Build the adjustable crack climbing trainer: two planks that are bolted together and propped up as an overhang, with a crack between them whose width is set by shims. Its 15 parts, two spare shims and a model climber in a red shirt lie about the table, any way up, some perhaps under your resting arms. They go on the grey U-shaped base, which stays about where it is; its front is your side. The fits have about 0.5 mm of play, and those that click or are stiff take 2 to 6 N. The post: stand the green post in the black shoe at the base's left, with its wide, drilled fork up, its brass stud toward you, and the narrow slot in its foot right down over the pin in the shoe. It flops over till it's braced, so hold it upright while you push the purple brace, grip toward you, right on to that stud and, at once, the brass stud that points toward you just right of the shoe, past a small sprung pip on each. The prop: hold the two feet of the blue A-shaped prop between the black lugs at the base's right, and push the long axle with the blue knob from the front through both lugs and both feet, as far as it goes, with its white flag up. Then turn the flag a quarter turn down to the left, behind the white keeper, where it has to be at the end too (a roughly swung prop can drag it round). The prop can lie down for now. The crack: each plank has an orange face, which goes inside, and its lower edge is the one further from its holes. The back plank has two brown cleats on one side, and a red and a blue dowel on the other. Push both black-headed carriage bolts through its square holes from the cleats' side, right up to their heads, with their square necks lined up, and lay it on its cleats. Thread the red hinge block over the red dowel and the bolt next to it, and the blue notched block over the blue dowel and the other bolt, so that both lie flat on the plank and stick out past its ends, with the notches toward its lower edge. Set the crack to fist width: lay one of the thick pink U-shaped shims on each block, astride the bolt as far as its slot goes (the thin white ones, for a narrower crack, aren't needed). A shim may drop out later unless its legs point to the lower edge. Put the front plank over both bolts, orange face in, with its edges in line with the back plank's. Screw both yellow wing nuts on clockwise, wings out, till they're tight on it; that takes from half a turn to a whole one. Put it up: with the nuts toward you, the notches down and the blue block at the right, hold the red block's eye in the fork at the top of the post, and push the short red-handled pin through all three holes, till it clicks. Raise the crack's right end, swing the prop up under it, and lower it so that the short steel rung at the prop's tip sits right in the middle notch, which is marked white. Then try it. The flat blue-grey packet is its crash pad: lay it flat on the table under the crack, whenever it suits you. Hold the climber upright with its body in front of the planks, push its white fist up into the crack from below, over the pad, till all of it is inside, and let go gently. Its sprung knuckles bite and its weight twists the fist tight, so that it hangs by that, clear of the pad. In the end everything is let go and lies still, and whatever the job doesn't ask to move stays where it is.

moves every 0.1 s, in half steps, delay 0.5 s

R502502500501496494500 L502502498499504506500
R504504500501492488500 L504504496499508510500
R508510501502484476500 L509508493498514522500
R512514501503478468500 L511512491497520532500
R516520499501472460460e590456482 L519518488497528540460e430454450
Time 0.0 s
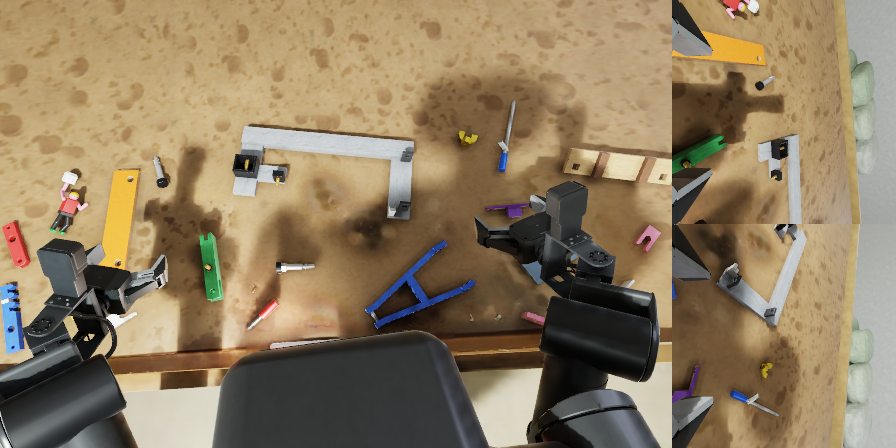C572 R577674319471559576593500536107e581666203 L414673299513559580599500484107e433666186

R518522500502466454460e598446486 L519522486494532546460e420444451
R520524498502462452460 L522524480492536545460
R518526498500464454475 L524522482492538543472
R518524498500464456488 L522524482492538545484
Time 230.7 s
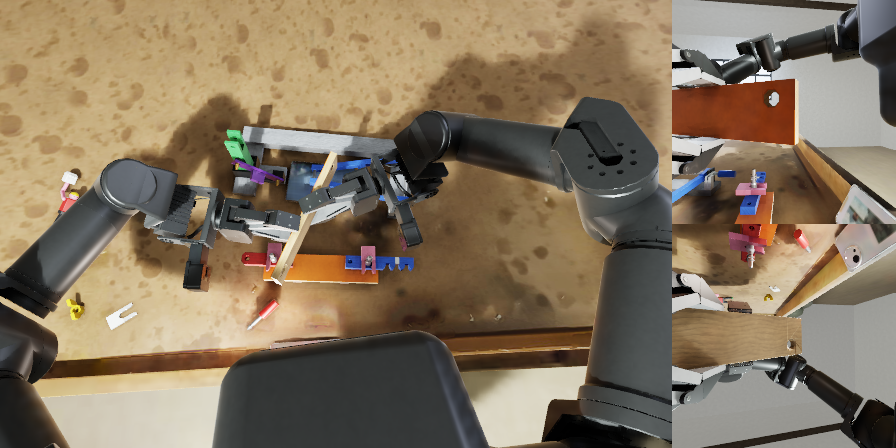C572 R488663311406501465499400500056e583607295 L487663303599500486500600500056e398630257

L500500500500500500512
hold
hold
hold
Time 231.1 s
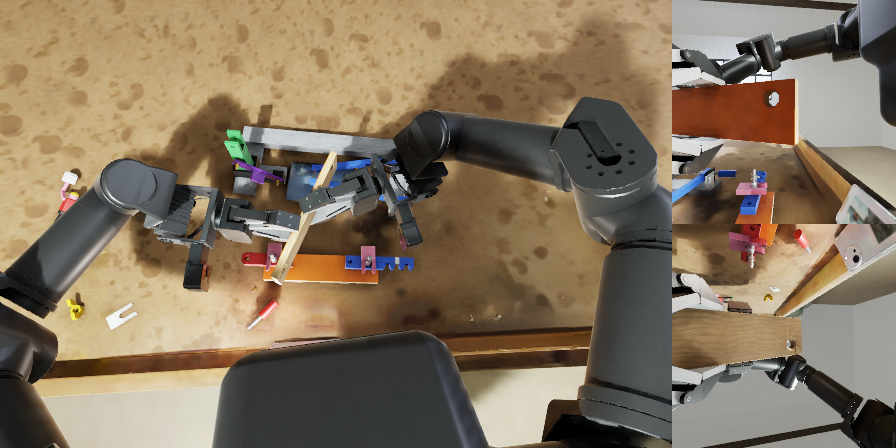C572 R488663311406501465499400500056e582607295 L487663303599500486500600500057e398630257

hold
hold
hold
hold
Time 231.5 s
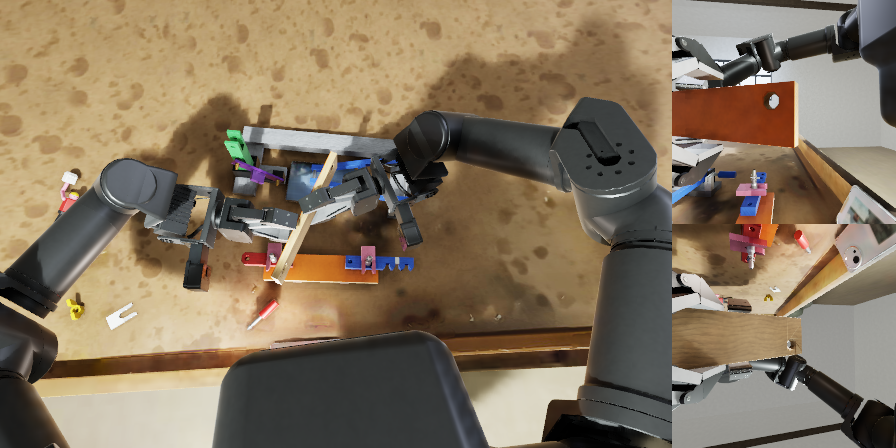C572 R488663311406501465499400499056e582607295 L487662303599500486500600500070e398629257

hold
L488502501
L476500504
L457500506
L447500509
R500498498497502494490 L437500509498498504500
R500500496491504489490 L433498504496496504500
R505498494485504487490 L435500490487488507500
R506502495481504482490 L440502475479484508500
R506502495481506482490 L427506458471478512500
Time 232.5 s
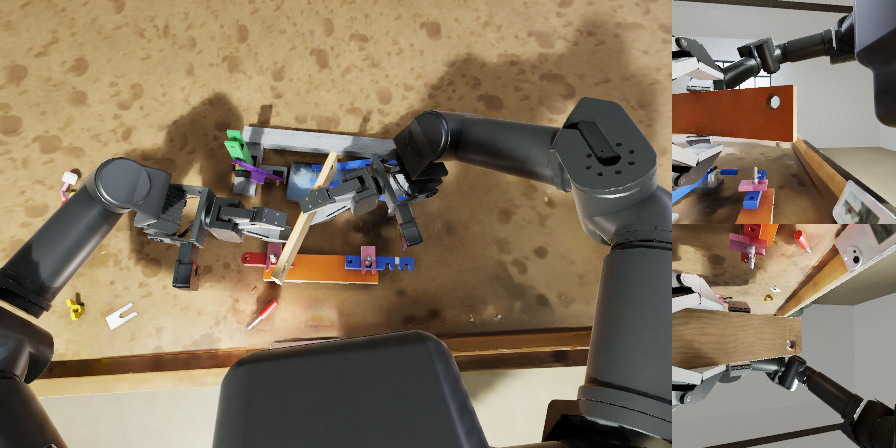C572 R488663311406501465499400499056e583607295 L481663304599499485501600500070e396628256

R506502495483506484490 L418508449465472513500
R509504493483506486490 L405512440461468513500
R506504495485506487490 L401512437459466510500
R507506493485506485490 L409510442461468509500
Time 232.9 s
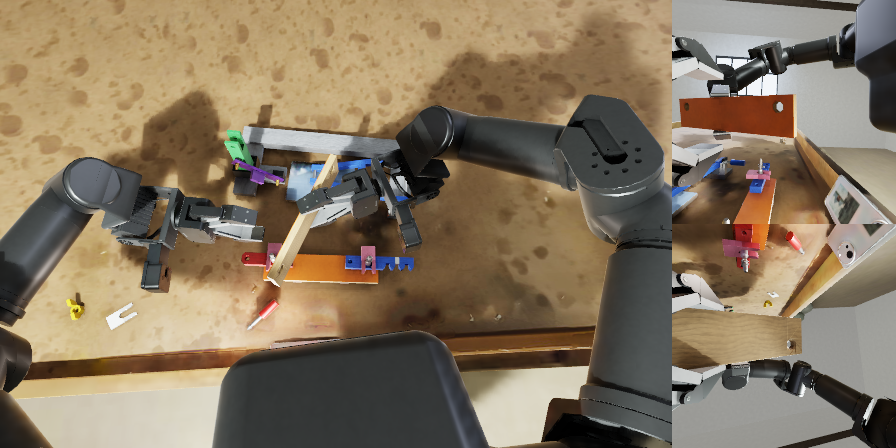C572 R487663310406506467490401508056e583605295 L469662304600501491498600493070e391625251

R507504493485506487490 L420510449467472505500
R507506493485506487490 L437508458474478504500
R507506493485506487490 L451508466478482502500
R507506493483508486490 L466506475486486501500
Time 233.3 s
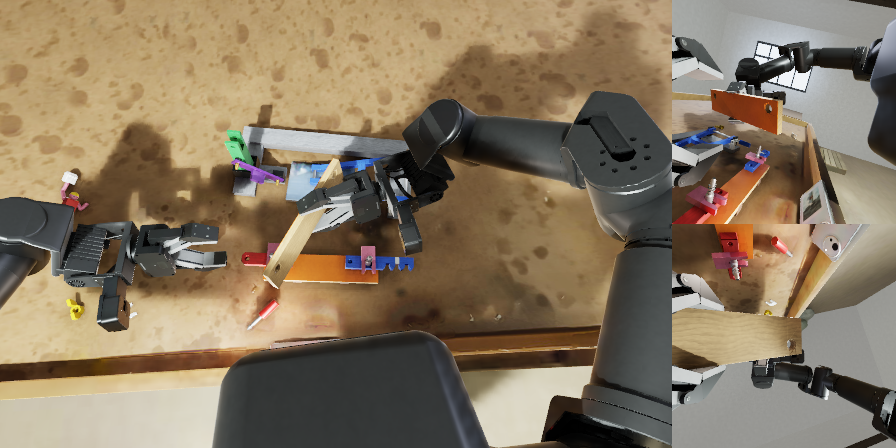C572 R488664309405513470480404521056e585603295 L453661294599508510495595468070e380618234

R506508495483510486490 L477506482490492501500
R507510493485508487490 L489502491494496501500
R507508493485508487490 L496502496
R506508495485508487490
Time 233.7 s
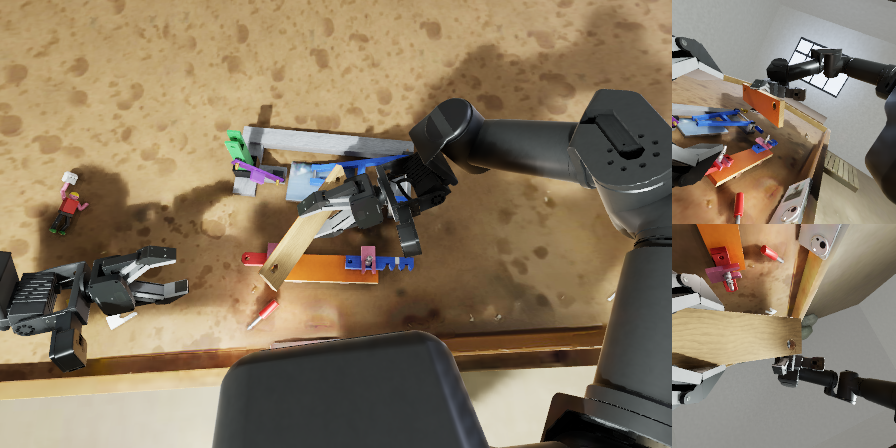C572 R488665308406520473472410532056e586601295 L439662285595515526501585448070e374609219

R506508495487508487490
R507510493487510489490
R507508491485510489490
R507510491483510486490
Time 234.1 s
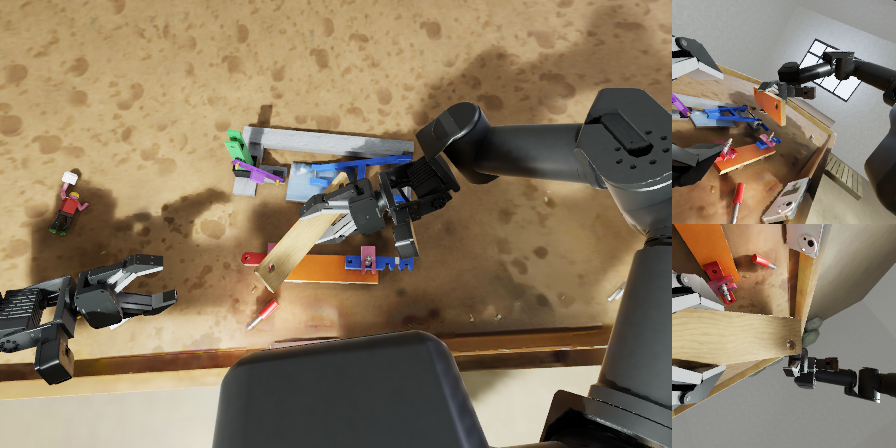C572 R489667306407526476465418545056e588598294 L435663283594517530503582443070e373607215

R507510493485512487490
R507512493485512489490
R507510491485510489490
R505512492485510489490
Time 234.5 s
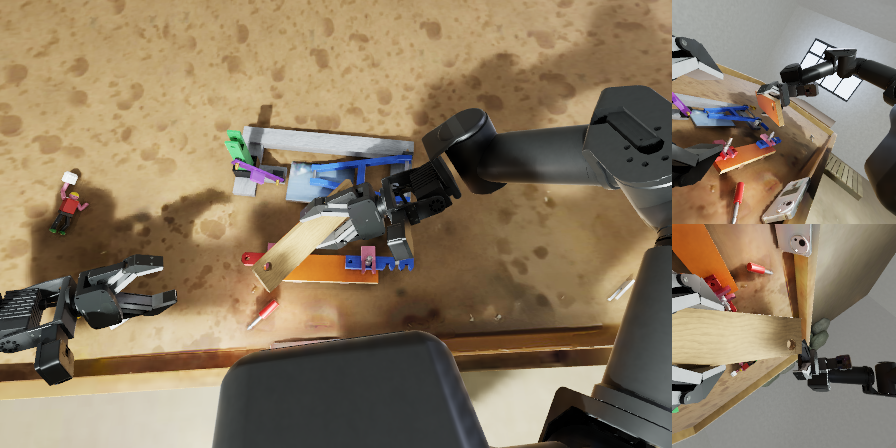C572 R490669305408533479461426555056e589594294 L435663283594517530503582443070e373607215

R505510492487512489490
R505512492487512489490
R505510490487510491490
R505512492485512491490
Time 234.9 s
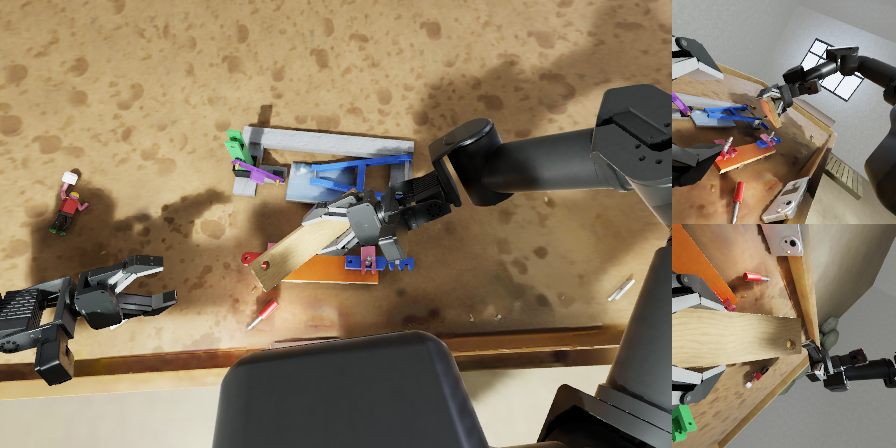C572 R491672303410539483460437567056e590591293 L435663283594517530503582443070e373606215

R505512490485514489490
R505512490485514489490
R505512490485512489490
R505514490487512491490
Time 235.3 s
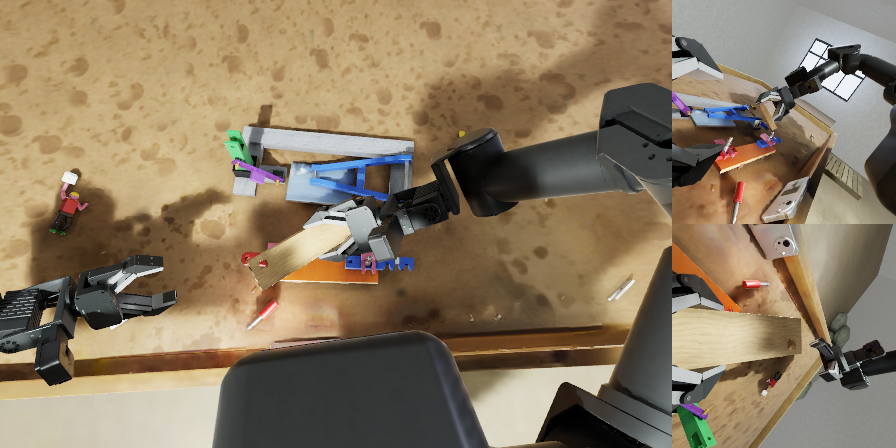C572 R491674302412545486462448576056e591589293 L435663283594517530503582443070e373606215

R503514490489512491490e508498497
R501514490487514491490
R501510492487514493490
R501512490487514491490
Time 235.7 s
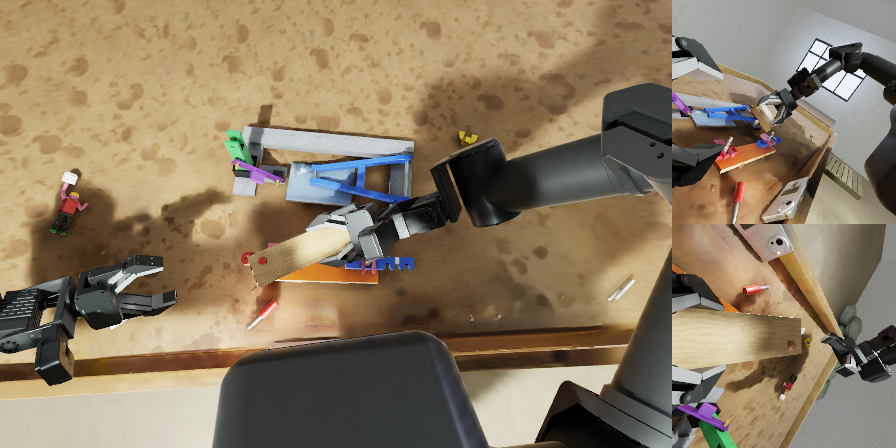C572 R492677301414551490466460585056e591586293 L435663283594517530503582443070e373606215

R503514492487516491490
R503516490487516491490
R503518490485518489490
R501518490485518489490
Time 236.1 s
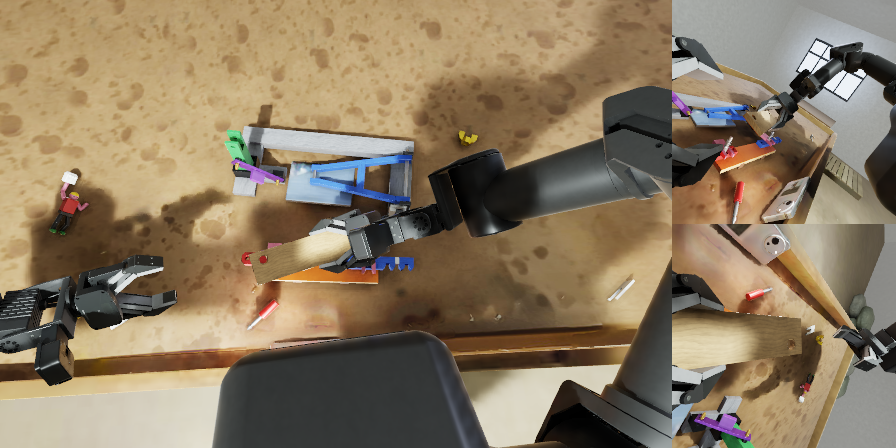C572 R493681299418557494474472592056e591586292 L435663283594517530503582443070e373606215

R501518490485520491490
R501518490485522491490
R501520488485520491490
R499514490489514493490
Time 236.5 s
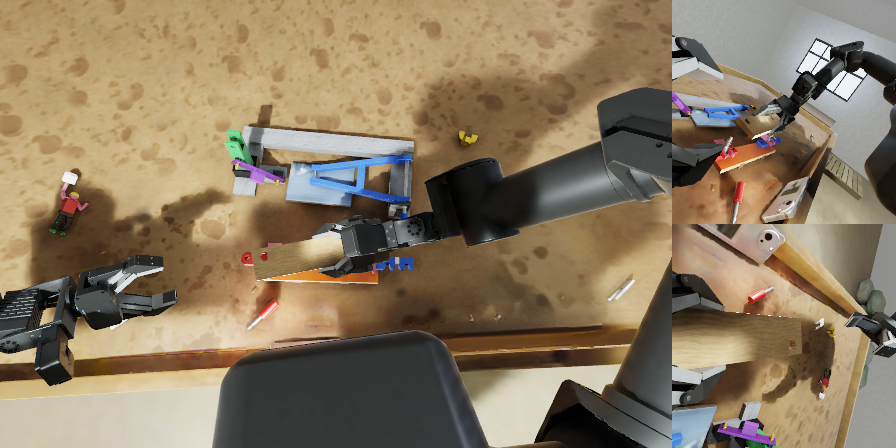C572 R494685298421562497483483597056e591585292 L435663283594517530503582443070e373606215

R497510494492510495490
R496504496498506498490e506510499
R496500498e508508499
R498496500
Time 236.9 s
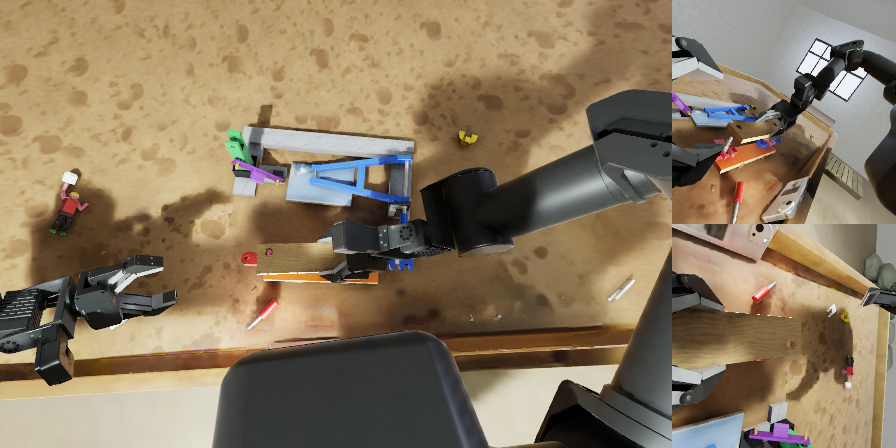C572 R495689297427568502498495600056e589585293 L435663283594517530503582443070e373606215

hold
hold
R498502504
R495506506498498500490
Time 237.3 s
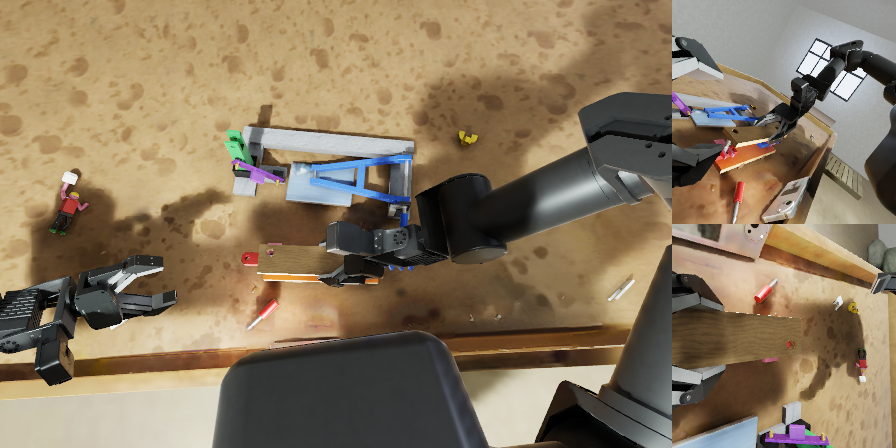C572 R495691296430571504504499600056e589586293 L435663283594517530503582443070e373606215

R495506506
R496506504
R498508500
R498508500
R498508500
R498508500
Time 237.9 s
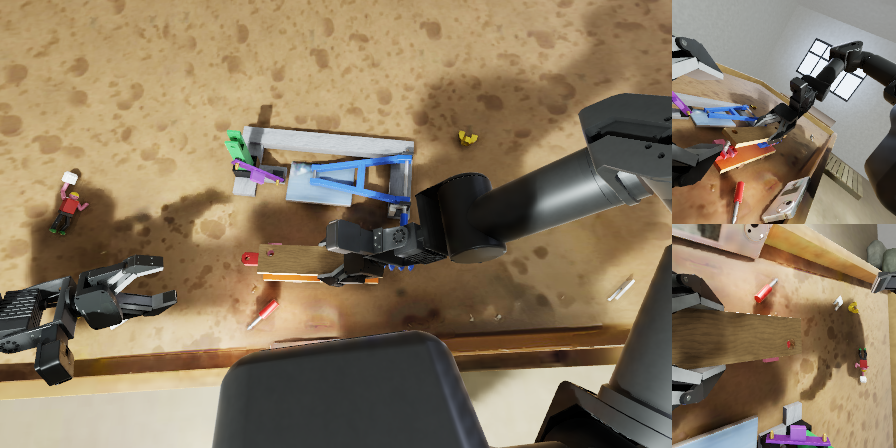C572 R495692296430571503504500600056e589586293 L435663283594517530503582443070e373606215

R498510500
R498510500
R498510500
R498510500
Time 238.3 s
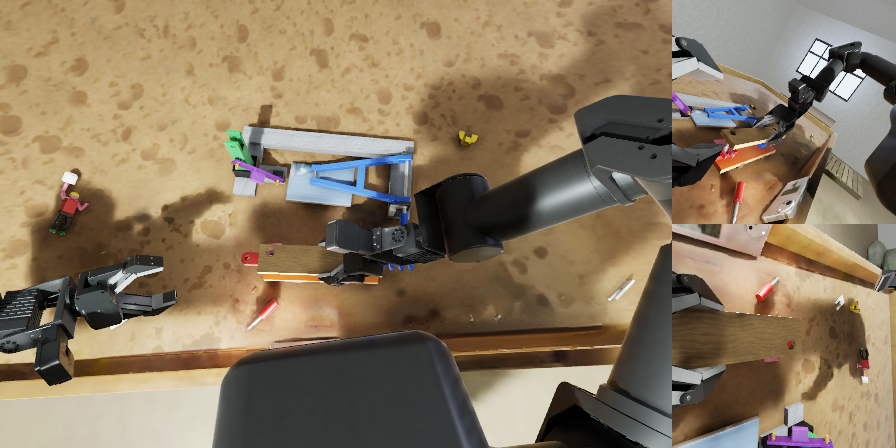C572 R495693297430571503504500600056e588587294 L435663283594517530503582443070e373606215

R498510502
R498508502
R498508500
R498510500
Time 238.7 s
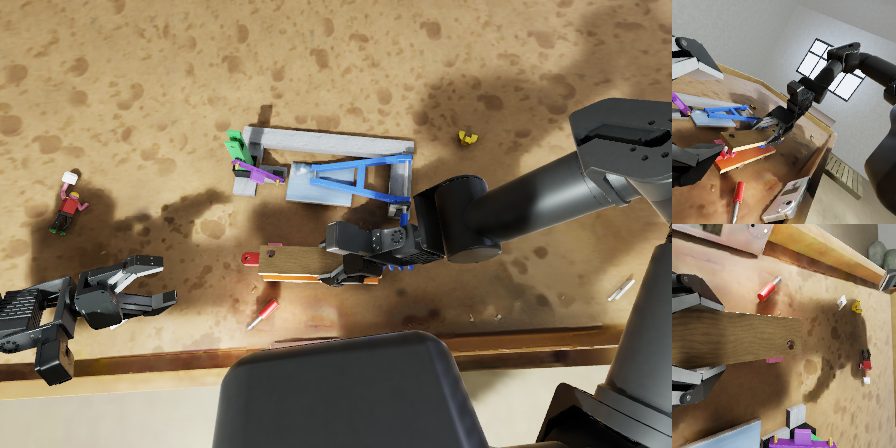C572 R495695296430571503504500600056e588589294 L435663283594517530503582443070e373606215

R498510502
R498510502
R498508500
R498508500
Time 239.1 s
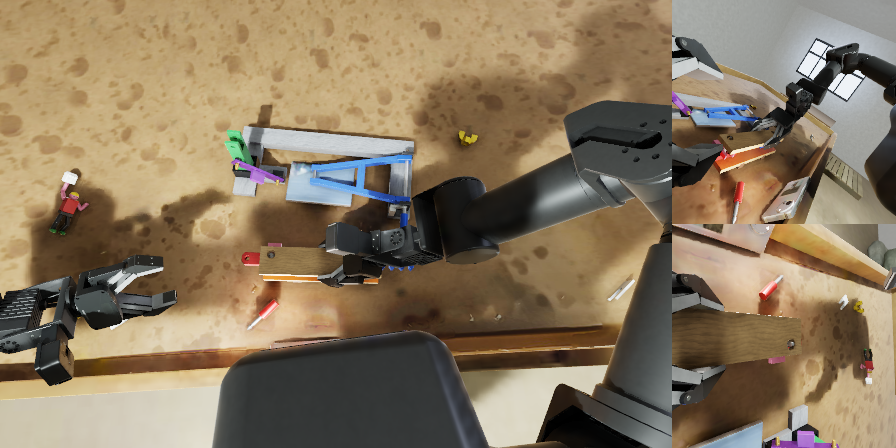C572 R495697296430571503504500600056e587590294 L435663283594517530503582443070e373606215

R498510502
R498510502
R498510500
R498508500
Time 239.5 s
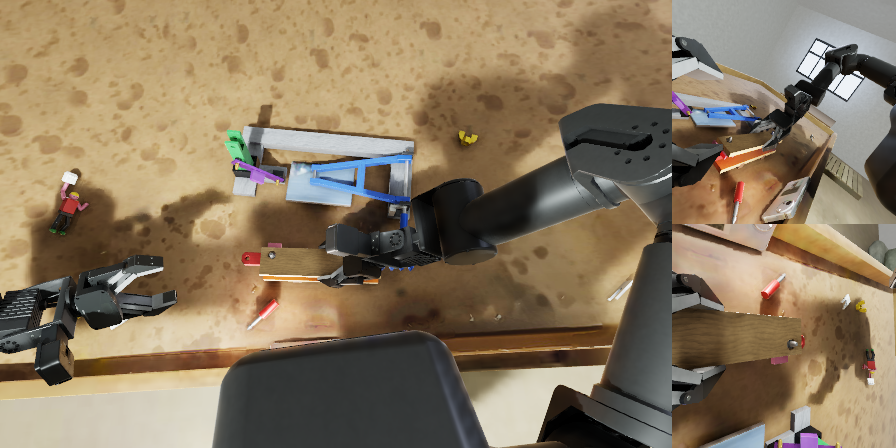C572 R495699296430571503504500600056e587592295 L435663283594517530503582443070e373606215

R498508502
R498506502
R500504500
R500500500
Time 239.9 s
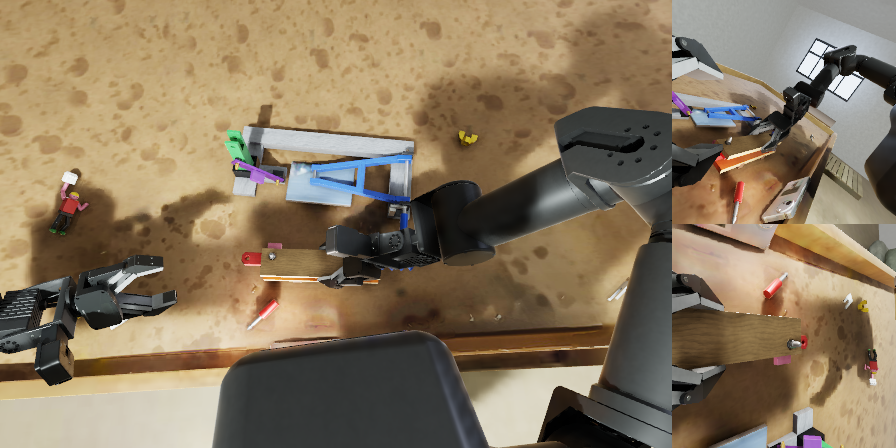C572 R495701296430571503504500600056e586594295 L435663283594517530503582443070e373606215

hold
hold
hold
R500502500500500500514
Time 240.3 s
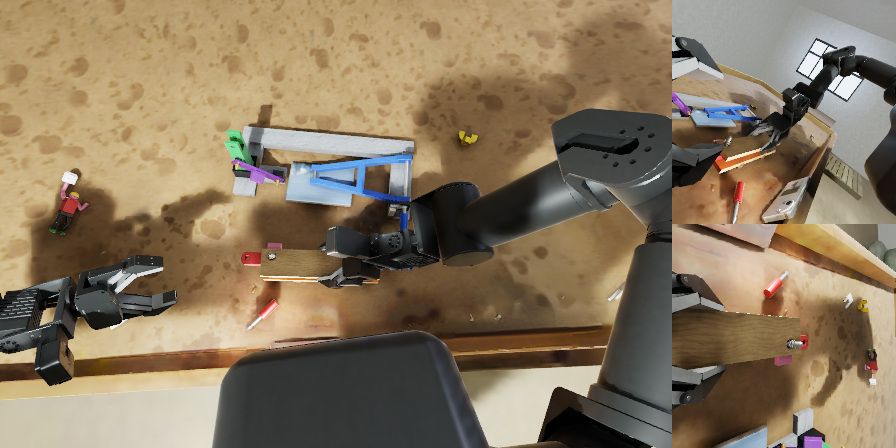C572 R495701297429571503504500600056e586594295 L435663283594517530503582443070e373606215

R500500500500500500514
R500500500500500500511
hold
hold
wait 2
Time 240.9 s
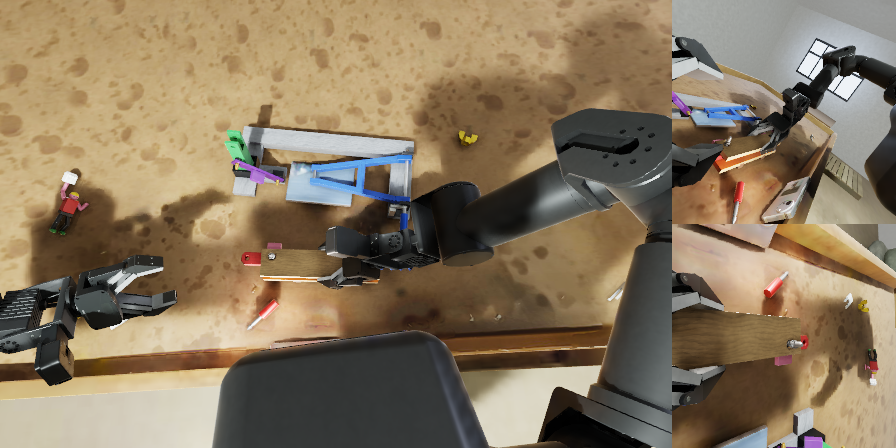C572 R495701296429571503504500600061e586594295 L435663283594517530503582443070e373606215

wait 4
R506488501 L492504497502498504500
R512476499 L486506497503496510500
R522460500 L470512495508494521461
R526448500 L458518494512492529461
R535450513498506498500 L440520495513488539472
R542458520496510496500 L430526492514486547491
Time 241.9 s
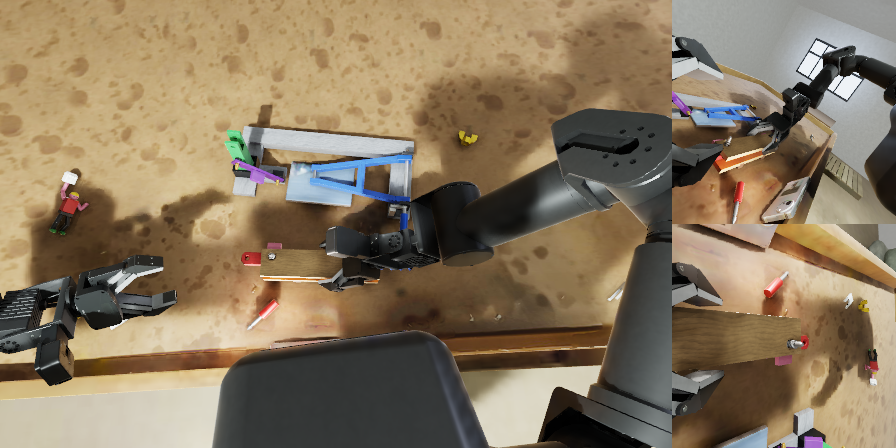C572 R495701296429571503503500600068e587593294 L434663282593518530503582443070e373605213

R559470535493520491500 L427526490516488552500
R572476548489528487500 L427526488513490553500
R589480564485538483500e558468457 L427528488511492553500
R598478575483544482500e556472455 L427528486509494553500
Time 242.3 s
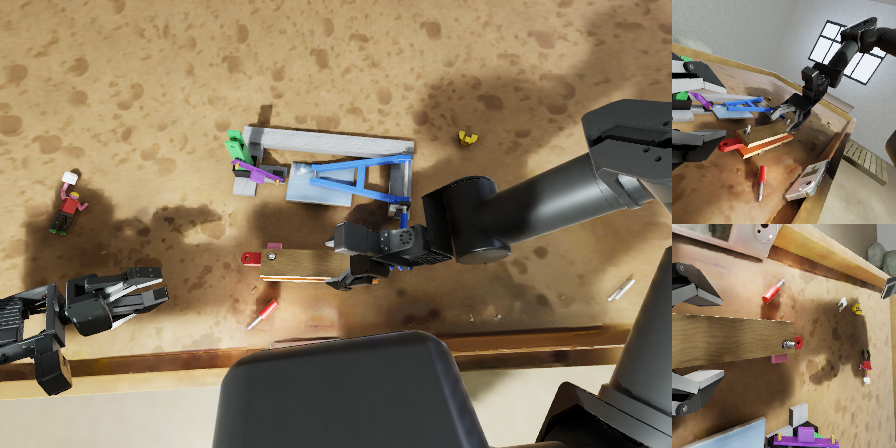C572 R499693296430571503504500600068e592587292 L428667281588532536491584447037e373600208

R595482585485550485500 L427528486507496555500
R595488591489552483500 L427528488505496555500e514456473
R591498588489554483500 L429528488503498552500e513462485
R587504588491554483500 L431534480499500554500
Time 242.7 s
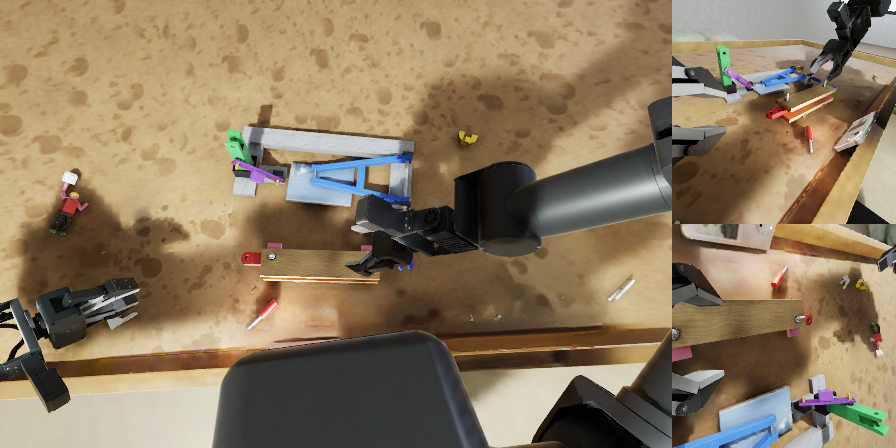C572 R512688304437577508521507598068e600579286 L412675279566558547462580454032e374589196

R581512587493554485500e504512500 L431532484497500554500
R575514585495554488500e499518508 L433532484495500554500
R571520582497556490500 L439530487494500548500
R569522582499556490500 L445528485490500543500
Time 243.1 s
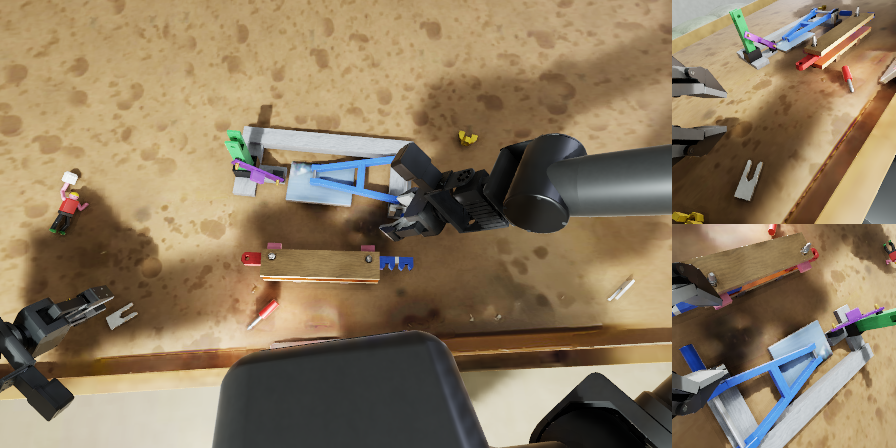C572 R532686320452586519556513582068e607574280 L396681277536577552434561456032e377582188

R567524582503556490500 L457524490491502535500
R567526582505556490500 L468520493494502526500
R567526580507554493500 L478514494496500518500
R567524580508554495500 L486510495497500512500e495498516
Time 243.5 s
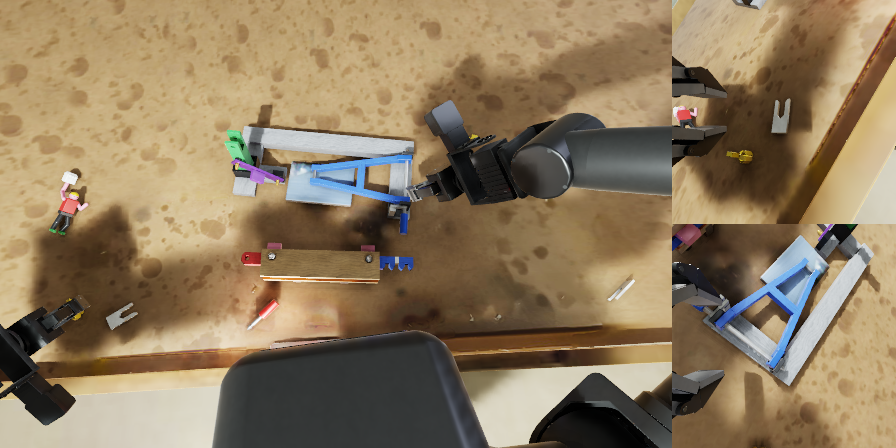C572 R551689340475592531588508547068e606576281 L378689273498587550414524454032e378579187

R562522572508550497500 L496506498e497496514
R557518563510542497500 L502504500
R548514550510534497500e493538509
R539510540508528497500e495534506
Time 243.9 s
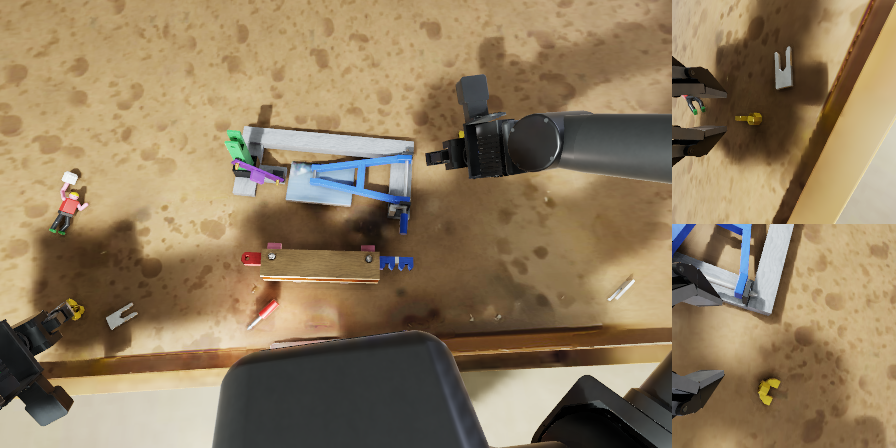C572 R563693355493592540599502512068e603581285 L370692272480587546411504454032e377580189

R526508526504520500500
R519506518504512500500
R507502509
hold
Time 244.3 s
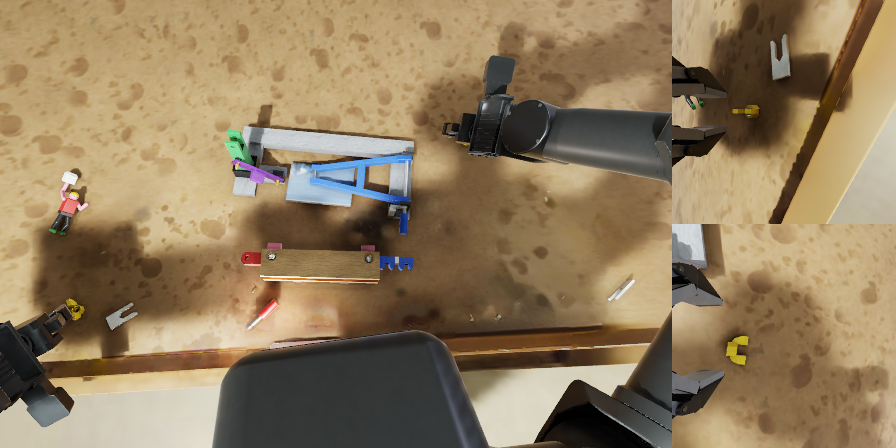C572 R576696370511588545597500478068e600588288 L369693271477587544411500454032e377580191

hold
hold
R502514504 L498516504
R503528508 L495530508
